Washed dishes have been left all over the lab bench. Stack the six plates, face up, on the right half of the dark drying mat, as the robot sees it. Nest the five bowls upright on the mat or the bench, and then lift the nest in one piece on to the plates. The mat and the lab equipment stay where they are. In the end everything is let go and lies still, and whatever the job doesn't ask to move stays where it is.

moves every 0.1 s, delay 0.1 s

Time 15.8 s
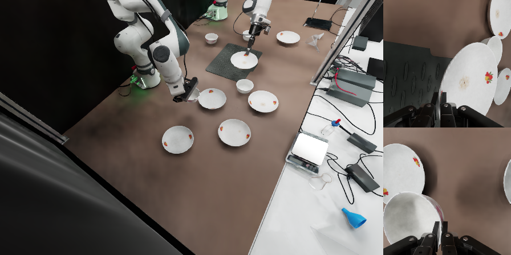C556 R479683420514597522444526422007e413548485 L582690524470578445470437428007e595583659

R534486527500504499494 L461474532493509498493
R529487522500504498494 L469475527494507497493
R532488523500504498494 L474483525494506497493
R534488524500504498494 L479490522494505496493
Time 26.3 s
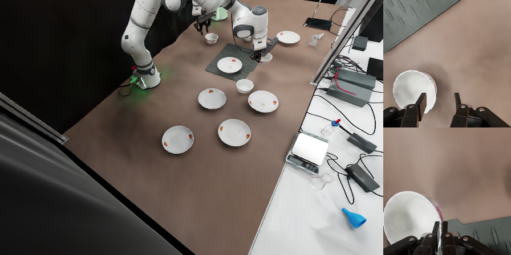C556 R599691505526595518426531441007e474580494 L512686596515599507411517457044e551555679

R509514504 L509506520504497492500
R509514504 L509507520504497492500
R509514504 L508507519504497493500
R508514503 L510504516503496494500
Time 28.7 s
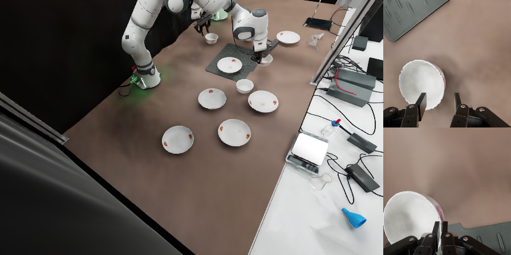C556 R601694506526595516425531441007e476583496 L514691603523597511414526456044e550556677

hold
L498502500
L498502500
L498502499
L498502499
L498502499
L498502499
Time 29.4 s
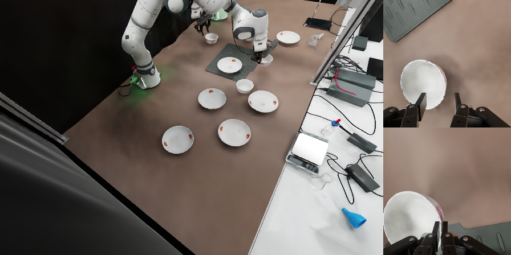C556 R601694506526595517425531441007e476583496 L514691603523597511414526456044e550556678

L498502499
L498502499
R501510500 L499510499
R501519500 L500519499
R501526500 L502528500
R503532500 L504534501
R505531500 L505536501
R507528500 L504535501
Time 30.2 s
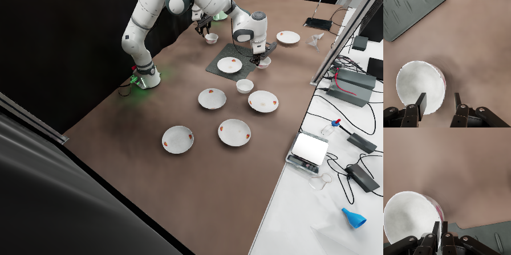C556 R600699506524596517425529441007e477584495 L515696604523597511414525456044e550557675

R508521500 L503528500
R509515500 L501522499
R509510499 L500514499
R510507499 L499510498
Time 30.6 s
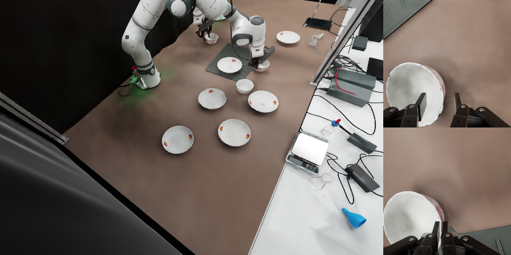C556 R599705506524596516424529441007e479587495 L517703605523597512414525456044e551560671

R510506499 L499506498
R510506499 L499505497
R510506500499499497516 L500505498
R510506500499499497516 L500505497
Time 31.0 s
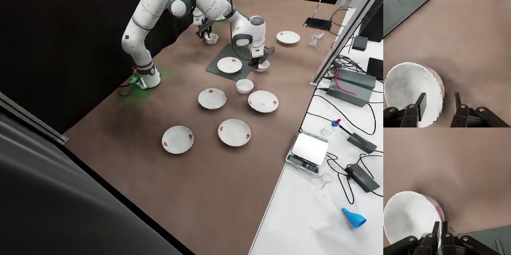C556 R599705506524596516424529442007e479587495 L517704605523597512414525456044e551560671

R509506500499499498516 L500505498
R506506500500499499506 L499505499
R504505500 L499503499
R502503500 L499501499
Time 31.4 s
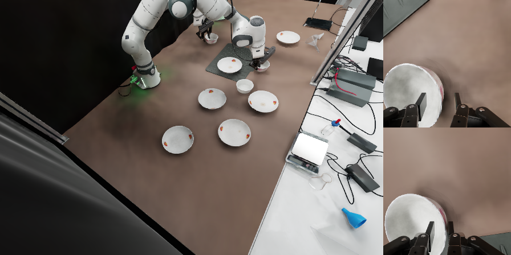C556 R601706506526595516425530441023e480588495 L517705605523597511414526456044e551561670

L499500498
L499498498
L500498498
R498499500 L500499498
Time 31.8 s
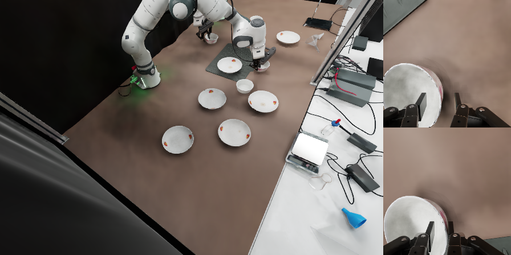C556 R602707506526595516426531441023e480590495 L517706605523597511414525456044e551561670

R498499500
R496493499 L500499499501500500460
R494487498 L500500500501500500460
R490475495 L500500501501500500460
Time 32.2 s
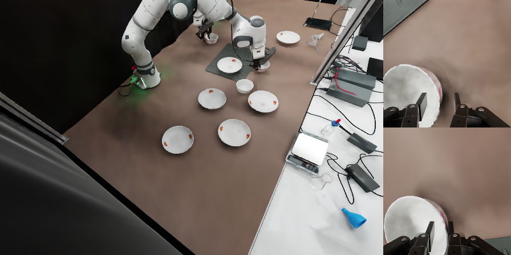C556 R602707506526595516426531441023e480589495 L516705604523597511414525456035e551561669

R486463491 L501500501501500500473
R475454481500498501500 L501490501501500500489
R464449471500496503500 L500481502501501501493
R457457464500494504522 L503471501501502501494
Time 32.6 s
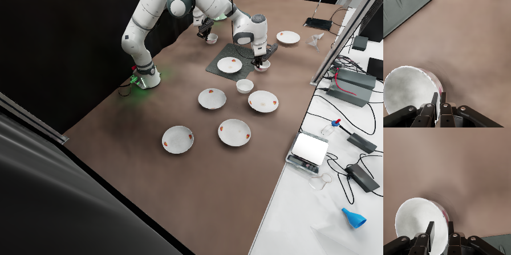C556 R603699503528595516427532440023e477585494 L517705603523597511414525456006e551561670

R453467461500494504522 L506461500501503500494
R453477462501493504521 L509452500502504500494
R461488476502495503509 L510457503501504500494
R463492478502495503500 L516456499501508500494
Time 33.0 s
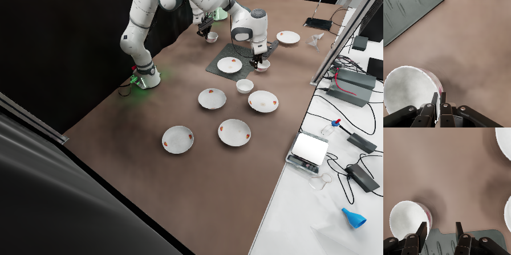C556 R594689489525595516430529434045e471576489 L517699601523597510413525457006e551559672

R464492478502495503500 L522456495502511500494
R462491474502494504500 L527454491502514500494
R466491478503495503500 L524460493502511501494
R465490476503495503500 L527465490502512501494
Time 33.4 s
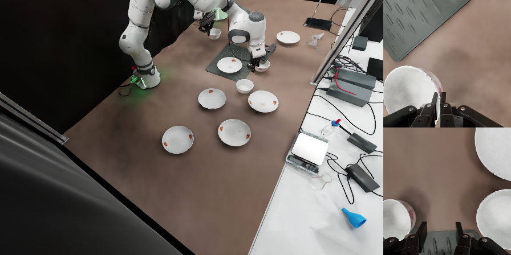C556 R588688480523596516434527430044e467573486 L522690596525597507409526467006e552556677

R464490475503495503500 L529471487502514501494
R462490472503494503500 L533475483502516500494
R467491479503495502500 L529479486502514500494
R466491477502495502500 L532481483501515499494
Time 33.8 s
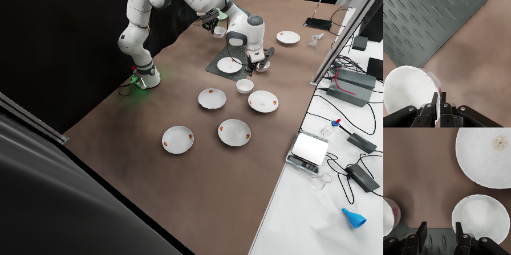C556 R581687470520596518438526426044e464570482 L529684590525597505406525479006e554555679

R465492476502495502500 L535483480500517499494
R462493472502494502500 L539483475500519498494
R468493479503496502500 L531486480499515499494
R468495479503496502500 L531488477499516499494
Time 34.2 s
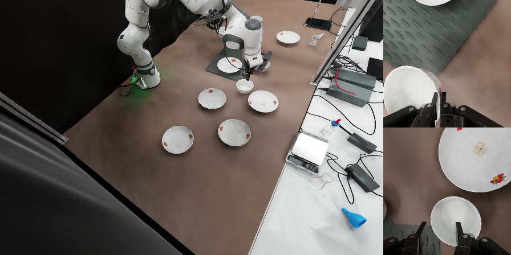C556 R575686460518597518442525422044e461569479 L539681584526597502404526493006e556555679

R469496480503496502500 L531491474499518500494
R468498480503496502500 L534492470499519500494
R471502482503497502500 L537494467499520500494
R473506486503498501500 L538496464500521500494
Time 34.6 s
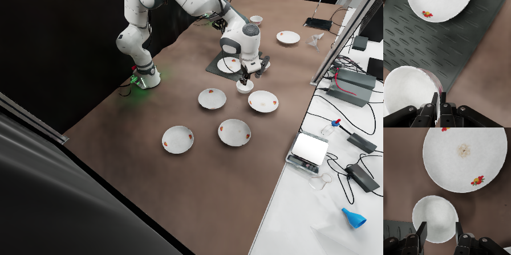C556 R569687451515597519446525420044e458568476 L548679577527596497404527508006e558555679

R477508491502498501500 L536498465500521500494
R483509499 L535499464500521500494
R488509504 L535500463500522501494
R493509506 L533499464499521501494
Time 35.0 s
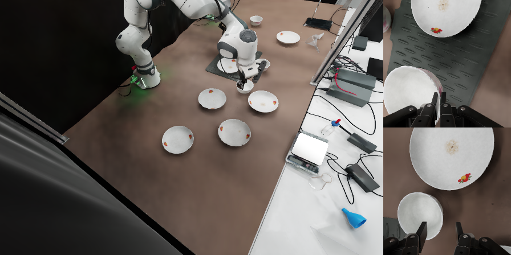C556 R564690447514597520448524418044e458568474 L559679568527596492408528526006e562557676

R495507505 L535498463499521501494
R497505505 L536498463499521500494
R498503504 L535497464499521500494
R498502504 L535497463499521500494
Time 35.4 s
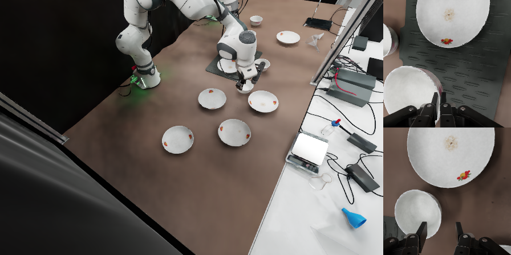C556 R563691447513597520448524418044e458568474 L569679558525596487414528543006e567560672

R498502504 L535497462499522500494
R498502504 L536497461499521500494
R498502504 L537497460499521500494
R498501503 L537497459498521500494
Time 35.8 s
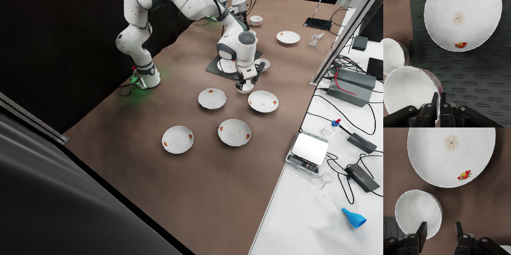C556 R563692448513597521448525419044e458568474 L580679549522596483425528559006e573564668

R498500503 L537496458498521500494
R499498502 L527496467498516501494
R499498501 L527495467498515501494
R499497501 L527494466498516501494
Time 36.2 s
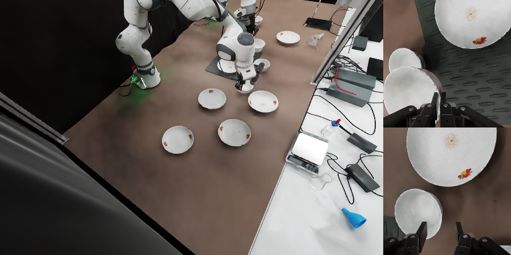C556 R563692448514597522447526419044e458568474 L591680540520596480436528571006e579569663

R499497500 L530493462498518501494
R499497500 L527493467498515501494
R499497500 L525500469498513502494
R498498500 L521504473499512502494
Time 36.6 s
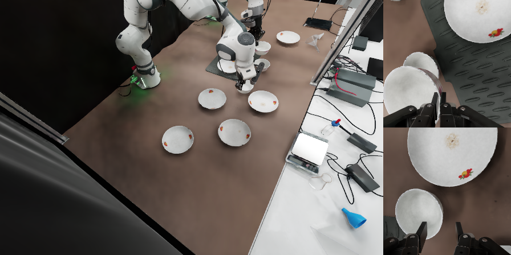C556 R563692449514597521447526419044e458568474 L599680532518595476447530579006e584575660

R498499500 L518506476499512502494
R498500500 L515505479499510502494
L511501483499508502494
L507500488499506502494
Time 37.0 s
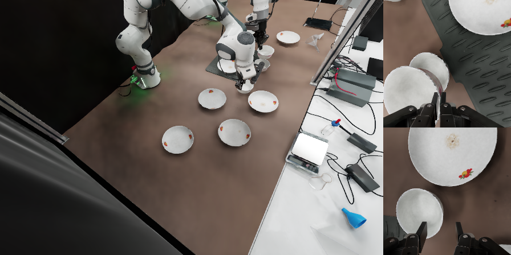C556 R563692449514597521448526419044e457568474 L605684526515596475454529584006e587582656

L503500492499504501494
L502500494499503501494
L501500495499503501494
L501500495499503501494
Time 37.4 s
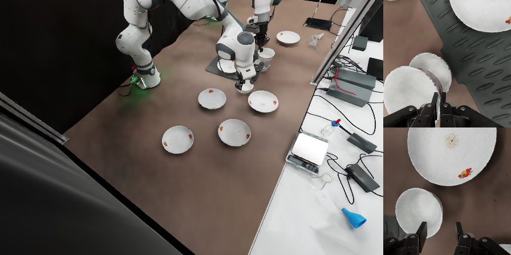C556 R562692448514597521447525419044e457568474 L606687525514596475456529585006e589585655

L502500494498503501494
L502499494498503501494
L502497493498503500494
L502494493498503500494
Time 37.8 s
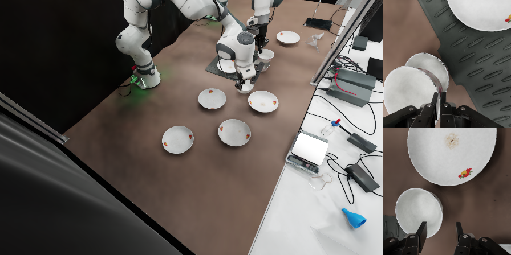C556 R562692448514597521447525419044e457568474 L606690525514596476456528585006e589586654

L502492493497503500494
L501491493497503501494
L501490493497503501494
L501491493498503501494
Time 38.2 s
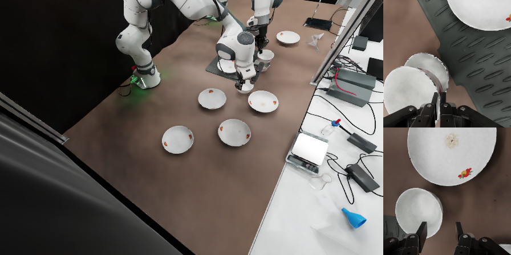C556 R562692448514597521447525419044e457568474 L606690525514596475457528586006e589586654

L501492495
L501494497
L500498499
hold
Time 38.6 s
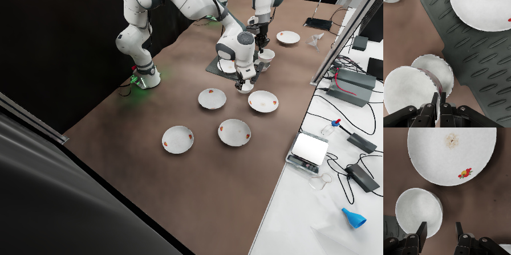C556 R562692448514597521447525419044e457568474 L606688523513595473459530586006e590586654

L499502501
L498501501
hold
hold
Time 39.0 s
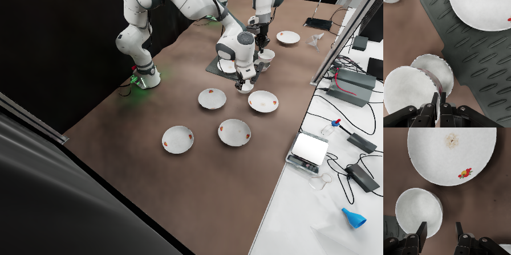C556 R562692448514597521447525419044e457568474 L606688524512596473459529586006e591587654

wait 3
R502508502 L493510498499499502494
R505517504 L486520496497499505494
R506525505 L486528496497499505494
R507533506 L488534497498499504494
R509536505 L492532500499499502494
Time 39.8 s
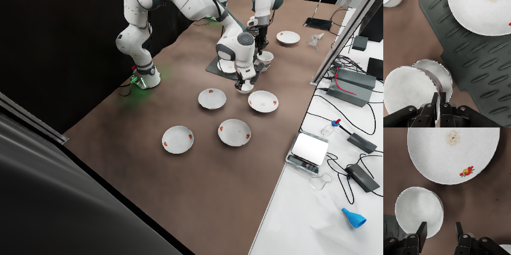C556 R562694450513597522447525419044e458568474 L604692522510595472459530586006e591589653

R509536504 L496525500
R509530503 L499516500
R509523502 L501510499
R509515500 L501507500
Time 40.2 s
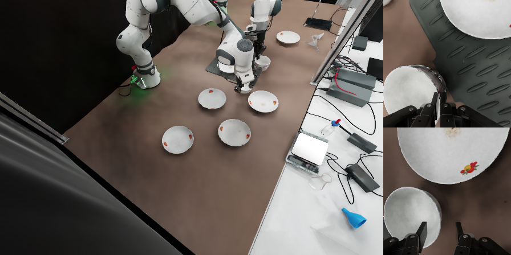C556 R563702452513597522447525419044e462572473 L602699522507596471458529586006e592592652

R510510500 L500507500
R510507499 L500507500
R510507499 L500507500
R509507499 L500507500
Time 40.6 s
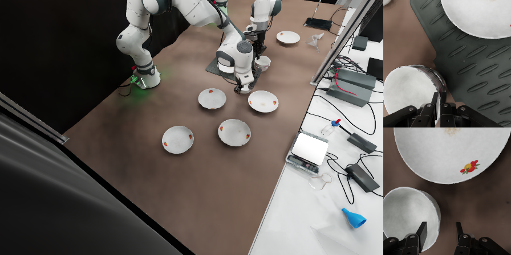C556 R563704452512597521447525419044e463572473 L603700522507595471458529586006e592592652

R509507499 L499506501
R509507499500500499460 L499505501500498499516
R509507499500500499460 L499505502501499499516
R509506499500500499460 L500504503501499500516
